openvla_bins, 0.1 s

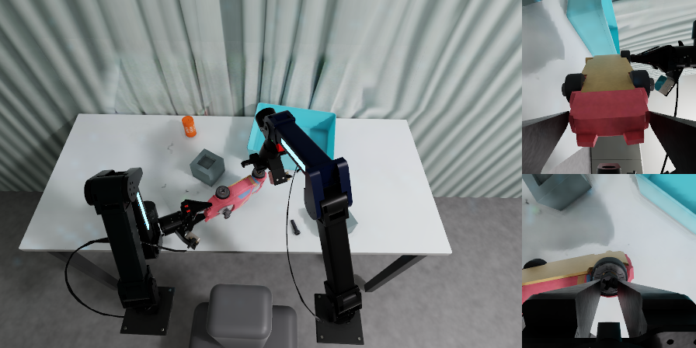R -2 -16 998, -25 49 84, 87 -26 42, 18. L -172 114 960, 86 -29 41, 26 -45 -85, 91. Camera 1003, 2 -54 -84

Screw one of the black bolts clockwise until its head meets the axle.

128 128 128 128 128 128 0 129 129 128 128 129 129 139
